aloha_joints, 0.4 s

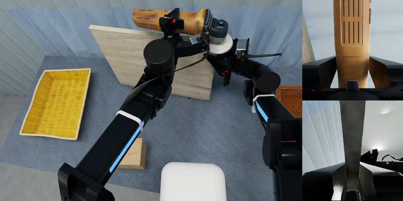R joints 2 157 120 93 -65 51, 575 -74 314, 23 91 35, -97 24 0, 17. L joints -25 118 105 17 -13 92, 601 16 442, 98 -19 3, -3 -4 100, 49. Camera 139 -18 881, 43 18 -88, 6 -98 -17
[-0.433, 2.066, 1.826, 0.297, -0.235, 1.612, 0.59, 0.036, 2.745, 2.096, 1.615, -1.129, 0.887, 0.20]

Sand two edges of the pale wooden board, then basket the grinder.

[-0.432, 2.065, 1.812, 0.288, -0.233, 1.612, 0.07, 0.034, 2.743, 2.090, 1.596, -1.144, 0.889, 0.00]
